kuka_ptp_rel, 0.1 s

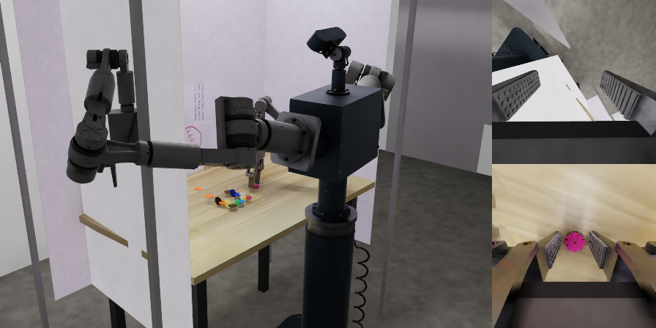R joints -65 92 98 -109 18 124 7, 439 -280 20, 8 1 -100, 19 -98 0, 43. L joints 21 13 -56 -106 70 -111 -8, 278 505 311, 1 0 -100, 66 75 0, 81. Camera -717 1386 840, 55 -76 -34, -81 -58 0

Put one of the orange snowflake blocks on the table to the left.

R: PTP_REL {A1 0.59, A2 -0.06, A3 0.13, A4 -0.09, A5 0.09, A6 0.70, A7 0.14}
R: GRIP(44.4)
